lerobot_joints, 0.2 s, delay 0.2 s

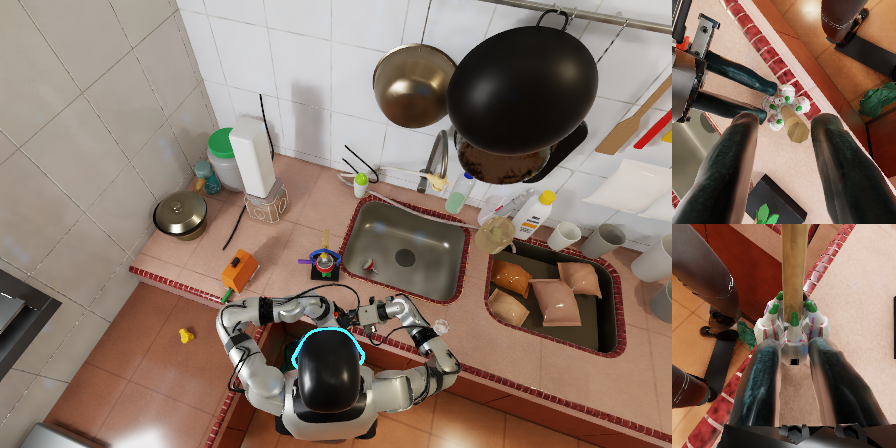R joints -24 -54 31 -3 14 -8 63, 239 -78 52, 5 77 -64, 93 19 30, 17. L joints -82 47 -70 -29 -9 17 -62, 211 -27 119, 2 -47 -88, -41 80 -43, 32. Camera -105 -2 1131, 54 -2 -84, -1 -100 2
{"right_j1.pos": -23.7, "right_j2.pos": -54.5, "right_j3.pos": 30.7, "right_j4.pos": -3.2, "right_j5.pos": 13.8, "right_j6.pos": -7.6, "right_j7.pos": 63.5, "right_grip.pos": 23, "left_j1.pos": -81.7, "left_j2.pos": 46.8, "left_j3.pos": -70.1, "left_j4.pos": -29.1, "left_j5.pos": -8.7, "left_j6.pos": 16.6, "left_j7.pos": -62.2, "left_grip.pos": 44}

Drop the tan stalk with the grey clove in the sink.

{"right_j1.pos": -23.7, "right_j2.pos": -54.5, "right_j3.pos": 30.7, "right_j4.pos": -3.2, "right_j5.pos": 13.8, "right_j6.pos": -7.6, "right_j7.pos": 63.5, "right_grip.pos": 2, "left_j1.pos": -78.7, "left_j2.pos": 45.6, "left_j3.pos": -72.5, "left_j4.pos": -26.9, "left_j5.pos": -5.5, "left_j6.pos": 14.6, "left_j7.pos": -59.2, "left_grip.pos": 45}
